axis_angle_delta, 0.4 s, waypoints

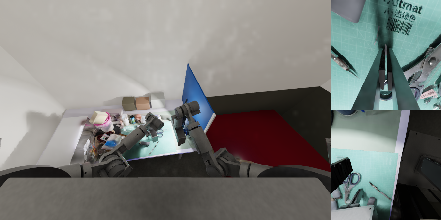R 425 -90 153, 2 -7 -100, -98 -22 0, 96. L 495 101 13, 0 0 -100, 92 40 0, 2. Base. Camera 62 -1 898, 64 0 -77, 0 -100 0

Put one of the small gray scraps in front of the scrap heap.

right position: 0.0 0.0 0.0; rotation: -0.23 -0.43 -0.87 0.1
left position: -0.3 1.3 3.0; rotation: -0.26 0.33 0.91 0.2; gripper: 0.0
